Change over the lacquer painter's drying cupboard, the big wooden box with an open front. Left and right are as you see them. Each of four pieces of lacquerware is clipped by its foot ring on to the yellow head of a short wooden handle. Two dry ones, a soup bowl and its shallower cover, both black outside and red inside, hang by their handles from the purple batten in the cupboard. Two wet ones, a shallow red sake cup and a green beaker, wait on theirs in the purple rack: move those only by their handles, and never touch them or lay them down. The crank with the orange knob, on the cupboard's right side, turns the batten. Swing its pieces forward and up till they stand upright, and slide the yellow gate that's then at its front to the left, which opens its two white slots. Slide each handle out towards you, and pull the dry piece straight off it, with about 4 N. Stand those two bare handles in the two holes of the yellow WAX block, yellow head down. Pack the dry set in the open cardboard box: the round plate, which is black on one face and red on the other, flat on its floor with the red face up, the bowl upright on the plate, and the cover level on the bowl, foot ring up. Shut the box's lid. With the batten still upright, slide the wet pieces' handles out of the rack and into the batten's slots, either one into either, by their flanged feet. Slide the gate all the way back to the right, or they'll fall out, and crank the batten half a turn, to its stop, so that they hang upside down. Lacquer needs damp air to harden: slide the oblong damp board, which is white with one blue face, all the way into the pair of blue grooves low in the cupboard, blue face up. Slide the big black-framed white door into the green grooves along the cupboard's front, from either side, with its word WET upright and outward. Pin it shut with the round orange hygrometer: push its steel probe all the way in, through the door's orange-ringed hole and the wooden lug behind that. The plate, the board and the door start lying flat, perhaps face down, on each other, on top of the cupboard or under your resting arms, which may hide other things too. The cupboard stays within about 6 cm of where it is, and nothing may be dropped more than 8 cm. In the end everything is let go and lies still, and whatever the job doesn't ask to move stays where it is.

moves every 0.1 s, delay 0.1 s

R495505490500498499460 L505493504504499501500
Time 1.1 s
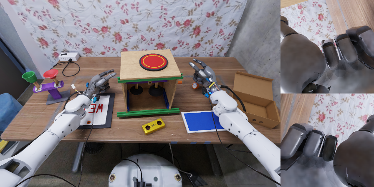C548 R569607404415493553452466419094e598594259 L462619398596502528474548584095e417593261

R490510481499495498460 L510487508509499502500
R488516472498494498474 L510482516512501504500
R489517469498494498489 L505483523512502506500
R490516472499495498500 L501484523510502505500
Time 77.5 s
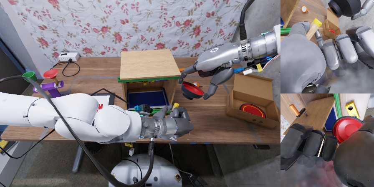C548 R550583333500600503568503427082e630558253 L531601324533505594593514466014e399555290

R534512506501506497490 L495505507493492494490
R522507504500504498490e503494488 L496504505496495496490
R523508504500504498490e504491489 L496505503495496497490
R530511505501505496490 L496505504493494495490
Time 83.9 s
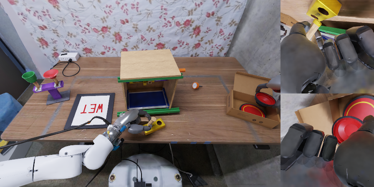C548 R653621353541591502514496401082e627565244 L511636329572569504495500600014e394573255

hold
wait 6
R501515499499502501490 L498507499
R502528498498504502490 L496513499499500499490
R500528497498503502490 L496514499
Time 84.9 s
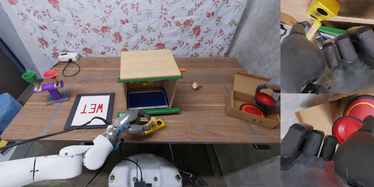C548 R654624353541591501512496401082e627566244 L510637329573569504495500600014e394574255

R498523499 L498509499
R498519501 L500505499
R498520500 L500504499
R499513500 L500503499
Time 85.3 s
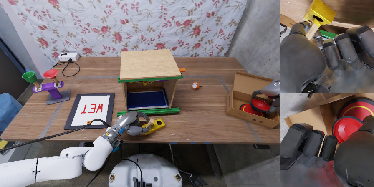C548 R654632352541591500510495401082e626568245 L509640329573568504494501600014e395575255

R499510500 L501502499
R499510500 L503502499
R498511500 L503503499
R498508500 L501503499
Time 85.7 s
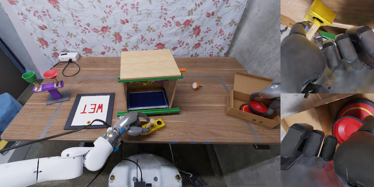C548 R654637352541591499510495401082e625569245 L510641329573568504494501600014e395576255

R499507500 L499504499
R499507500 L499505499
R499506500 L498505499
R498503500 L497505499
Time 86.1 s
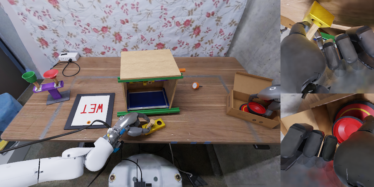C548 R654639352541591499510495401082e625570245 L510642329573568504494501600014e396576255

R499501501500500501515 L498503499
R499501500500500501515 L499502499
R499501500500500500513
hold
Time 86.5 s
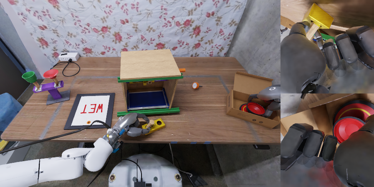C548 R654640352540592499510495401090e625570245 L509643329573568504495501600014e396576255

hold
R500502499
R500502499
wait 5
R500494500 L500501500500500500529
R500488500 L500501500500500500529
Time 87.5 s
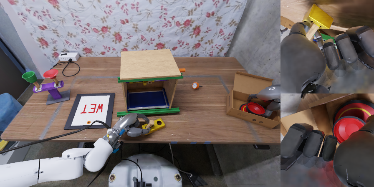C548 R654640352540592499510495401092e625570245 L509643329573568503495501600016e396576255

R500476500 L500500500500500500520
R500467501
R501461502 L497495500
R501461501 L493489500
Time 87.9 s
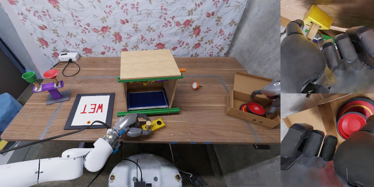C548 R653630352539592499510495401092e626568245 L509643329573568503495501600038e395576255

R502471501 L493490500
R499475499499497493500 L488483500
R494475496497495487500 L482475499
R485474496498494485500 L474474496497498501500
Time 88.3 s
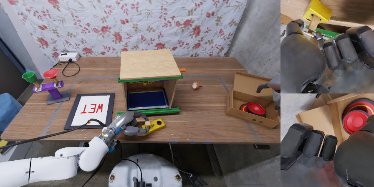C548 R654619351545589498511492401092e628565244 L505637329573568504494501600038e392571253

R481477494499494485500 L472477491493495501500
R484485494500495489500 L478485491493495501500
R481489493500495490500 L478489489495496500500
R478491490500495488500 L472491487496495500500
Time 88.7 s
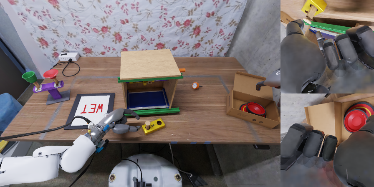C548 R648612349561579500516488402092e627565239 L495630326572569502488509599038e385558250

R473491490500494488500 L468493486495494500500
R470492490500494489500 L468492489496494499506
R467494490501494488500 L466491491498494499506
R466496490501494489500 L463488492499493498500e498476465
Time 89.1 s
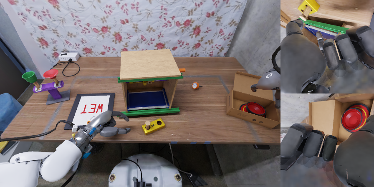C548 R638608345573568505520485403092e626567233 L484627322572569505481514597041e381548245

R462498490501493490500 L456484496499492498500e499474461
R462498490502492489500e498500487 L451478501500491497500e500476452
R460500490502492490500e499498488 L446473505501490496500e501483438
R460501490501492490460 L441468512502489496500e504488432
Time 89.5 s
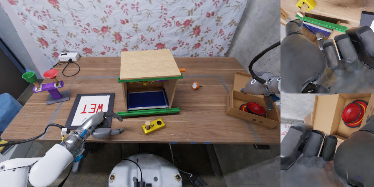C548 R625607341582555513526484405092e624569229 L477624320574567508477515596042e382545235

R459501492502492490460 L436468516503488497500e506491433
R458502493502491491466 L437469518504488498500e507493443
R471503494501494496482 L460483512503492499500
R472503495501494496495 L481483510504495497500
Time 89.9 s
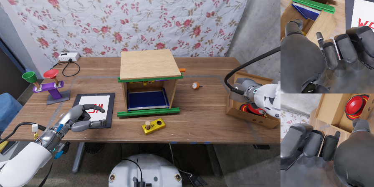C548 R611607338587543523533483407036e623570227 L459614325575563519466513593042e383543217

R468501496503493493500e503496505 L483478513504495496500
R458503495502491492500e504497510 L478475516505494496500
R472504495500494495500 L486484510503497497500e504505489
R471503498501494496500 L488483508504497496500e505506488
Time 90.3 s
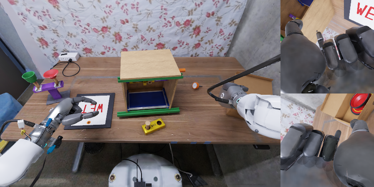C548 R600608336589534531539483409032e624570228 L453606329577558528460509591042e385544212

R468500500504493494500 L485475510506495495500
R458502498504490494500 L481470513507494494500
R471504497501493497500 L488480509505496496500
R472503499501493497500 L490481503505496496500
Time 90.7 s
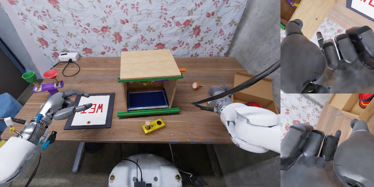C548 R588608336588525541545484412032e623572233 L447598333578551536455506589042e386545208

R468500502504492494500 L489477500507495494500
R459502500504489494500e483525507 L488473499508495493500
R472504498501493497500e483522498 L493484499505497495500
R472504500501493498500 L494489498504497496500
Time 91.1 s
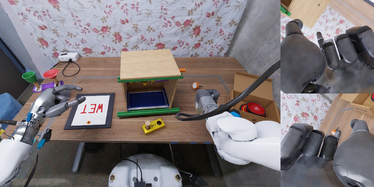C548 R577608336585516551553485417032e619578236 L443590333580541544451502587042e388547204

R468499505504491496500 L495489497504497496500
R460502503503489495500 L494487496504497496500
R473503501502493497500e483517496 L496491497503499497500
R473502503502492498500e485515494 L499496499
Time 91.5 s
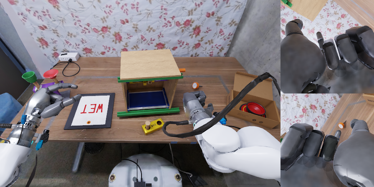C548 R565607337579509560561486422032e615583238 L441585332580535549447500585042e390548202

R470502504503490497500
R464502505504489496500 Le503503496
R463502506504488496500e493507510 Le503502496
R461502508504487496500e495505511
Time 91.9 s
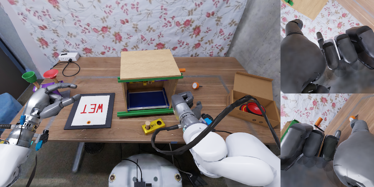C548 R553607340571501571570487430032e611587239 L441585331580534549447500585042e390549202

R465502508504488497500
R466501509505488498500
R465500511505488498500
R469500510504489497500
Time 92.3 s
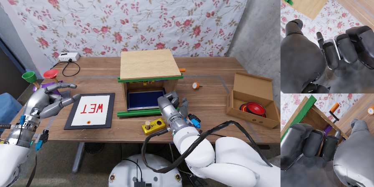C548 R539607344558493581581489442032e610588244 L441585331580534550447500585042e390549201

R470499511505488498500
R468498513506486499500
R474499511505489498500
R474499513505489498500
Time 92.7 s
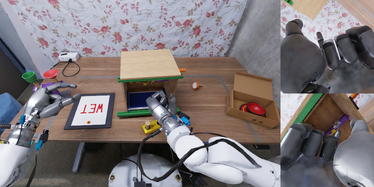C548 R527606348543485589589491456032e611587250 L441585331580534549447500585042e390549201

R470498515505486499500e507489527
R477498513504489499500e507488526
R478496515506489500500
R472496517507486501500
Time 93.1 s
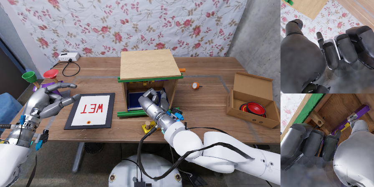C548 R516604353527478594595494471032e612584258 L441585331580534549448500585042e390549201

R482500514504490499500
R482499516505489500500e503488523
R477496517506487501500e503487526
R485498515505490499500
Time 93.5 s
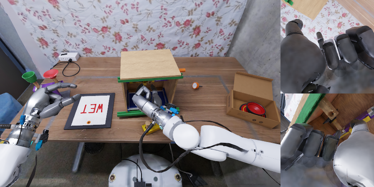C548 R505603359511472595599497488032e613581265 L441585331580534549448500585042e390549201

R488498512504492500500
R487498512504492501500
R489498512504492501500e498493517
R491498510503494501500e499491517
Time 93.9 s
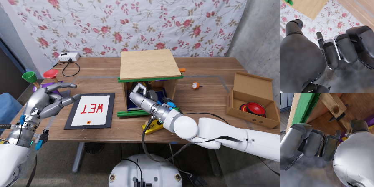C548 R500602363500466594600498499032e612579270 L441585331580534549448500585042e390549201

R495499508502496500500
R495500506501496500500
R494499505501496500500
R495499505502497500500
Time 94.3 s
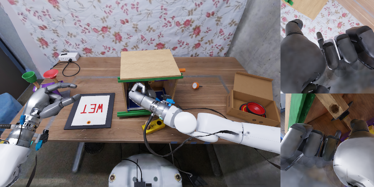C548 R497602366493464593600499507032e612577275 L441585331580534549448500585042e390549201

R495499505502497500500e498494512
R495499506502496500500e498492514
R496498505502497500500
R499500503
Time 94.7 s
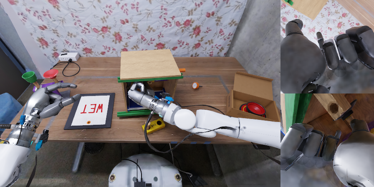C548 R494601367489461591599500512032e611575278 L441585331580534549448500585042e390549201

hold
hold
hold
R498501508
R496502515
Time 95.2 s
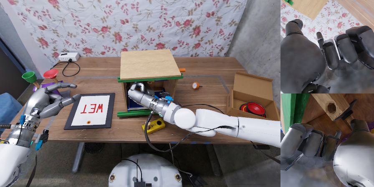C548 R494601368488461591599500513032e610575279 L441585331580534549448500585042e390549201

R498501520
R500500522
R500499518500500500488e495493514
R500499514500500500488e497492514
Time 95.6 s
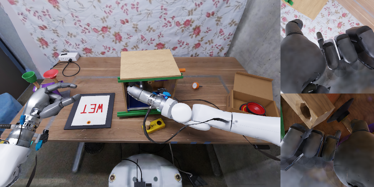C548 R493602375488461591599500513029e607576283 L441585331580534549448500585042e390549201

R500499507500500500477
R500500502500500500481
R500500500500500500490
R500500500500500500490
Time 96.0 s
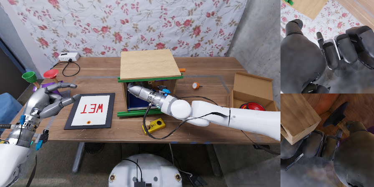C548 R493602378488461591599500513013e606574286 L441585331580534549448500585043e390549201

R500501498500500500490e501494506
R499503496e500494506
R499503491
R500502487
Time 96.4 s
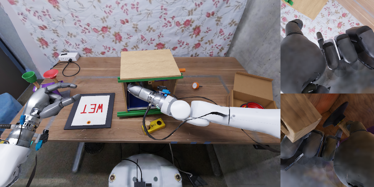C548 R493602378488461591599500513013e606572287 L441585331580534549448500585043e390549201

R500502487
R499502489
R499502490
R500502490e503494503
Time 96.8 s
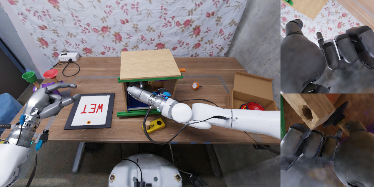C548 R493602374488460591599500513013e608572286 L441585331580534549448500585043e390549201

R500502490e503493504
R500502491
R501502495
R502502498
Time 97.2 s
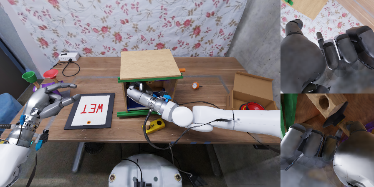C548 R492602370487461591599500514013e609570286 L441585331580534549448500585043e390549201

R502501500
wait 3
L504502501501500505500
L509505502503500510500
R501501494 L513507504505501514500
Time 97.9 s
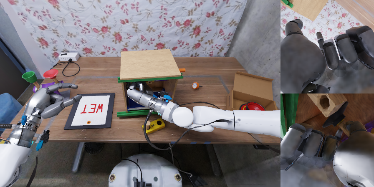C548 R493602370487461591599500514013e609570286 L442586331579536549448498585043e390549201

R501502488 L516509505505502517500
R501506479 L517510506505501518500
R501509474e504498496 L517509506506501518500
R501510468e506497495 L514509508504501517500
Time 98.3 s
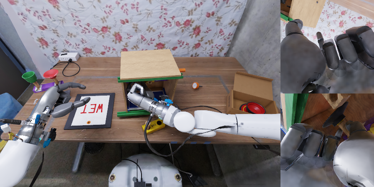C548 R494603365488460591599500513013e611571284 L448590334568552552453477585043e389550205

R500506463 L511509510503501516500
R500503472 L508505508502500511500e500505505
R500503472 L507505507502500510540e500506504
R502501468 L507507508502500512540
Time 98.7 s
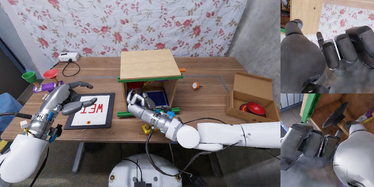C548 R494606354488461591599500513013e613570282 L452593337558562553459466585043e388551208

R501501466 L507506508502500512522
R501500466e504493501 L508505509501500513507
R502499464e499482521 L507506511500499514500
R500499468 L507504510500500512500
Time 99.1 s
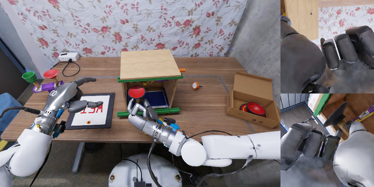C548 R496606342489461591599500512013e615570278 L454596340545570555465458583086e387552211

R493501475496495494491 L507503511499500514500
R490502481493493490491 L507503514498499517500
R489496482492492489491e506475513 L509496513496499517500
R488495482492492488491e503473516 L510491510494499517500e495496524
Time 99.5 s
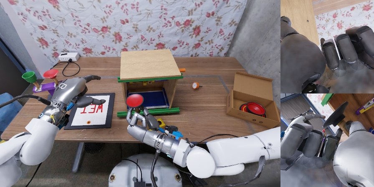C548 R495607331482467593598493517013e616563284 L455598345528580554473453584086e385551219

R479495481491492487491 L511480502490500514500e496494515
R471497480490492488491 L512471495486500509500
R477492487496494494491 L508476496493501505500
R477490491496495495491 L507475491494503500500
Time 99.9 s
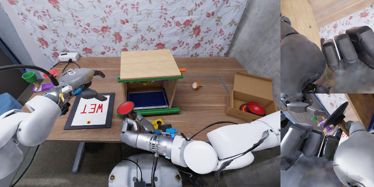C548 R487608323467487593593478530013e614555292 L459593346510592538481464591086e382547226

R472497488492495492491 L505479481487503498500
R472489489495495495491 L504477486491502498500
R472485493496496496491 L502478489493502497500e504509488
R468487493493496494491 L501483484490503495500e505513485
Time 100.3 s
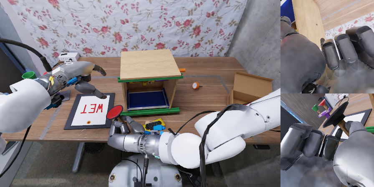C548 R478609317461501592588472538013e605555301 L462586339513596523484479596086e383547223

R466482495494495496491 L500481486492503494500
R474471502494497500491 L498483487492503494500
R481465504492498503491 L497487484490504493500
R484465505494498504491 L495489489492502494500
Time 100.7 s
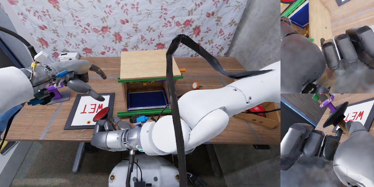C548 R468603313456516588584473547012e595552309 L463582331523597506489496599086e385551218

R494470505497500510491 L493491488491502493500
R504475503497502516491 L494493482488505490500
R504495492497503518491 L489496484488505488500
R497509484498502516491 L486500489489504489500
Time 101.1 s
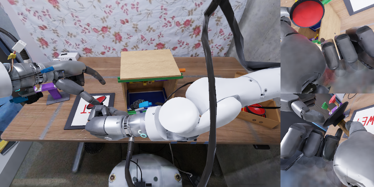C548 R467591316455511588588490547012e601551306 L463579323535593488497514599086e387555215

R498516482497500509491 L489502494493502493500
R498514489498501505491 L491503495494501494500
R497509494499501505491 L493504493493502494500
R497508494499501505491 L492505495494502494500
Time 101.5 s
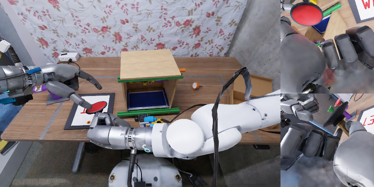C548 R466595311455506589589502545012e606560298 L459580319545586476503525597086e388557213

R498507495499501504491 L493504496495502495500
R499505497 L495503497496501497500
R499502499 L496503497497501497500
L497503496496502496500
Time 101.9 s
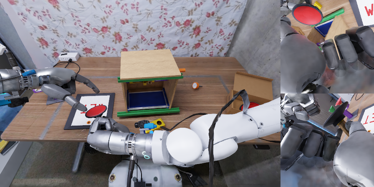C548 R465597310455505589589506544012e606563296 L457581317549582470507531595086e388557213

L495504495495502495500
L496503497497501497500
L498502499
hold
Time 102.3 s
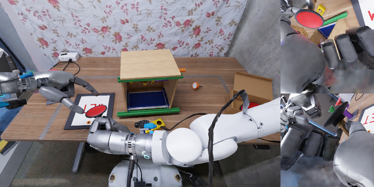C548 R465597310456505589589506544012e606563296 L456582316552578465511535593086e389558213

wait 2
L502510499498499495500
L505517498497498492500
L504515499498498493500
L505511497499499497500
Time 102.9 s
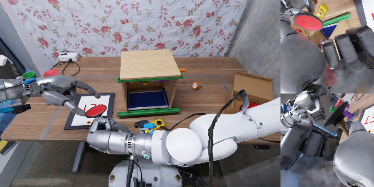C548 R465597310455505589589507544012e606563296 L457586315558573464512536593086e390559212

L506510497
L507509496
L506507496
L505506497
